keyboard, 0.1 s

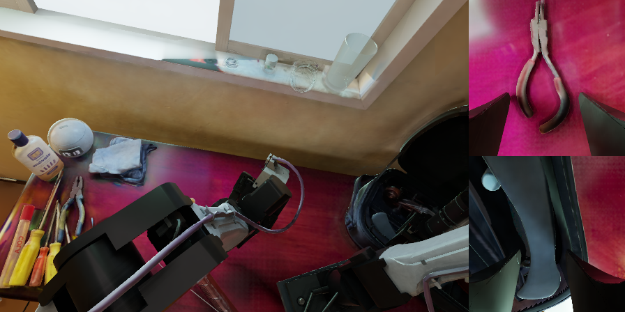R 496 601 131, -4 95 -30, -79 -22 -57, 48. L 149 666 226, 35 73 58, 86 -1 -52, 76. Camera 686, 13 87 48, 99 -15 0

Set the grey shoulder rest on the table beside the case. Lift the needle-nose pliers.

R> x1 L> x1
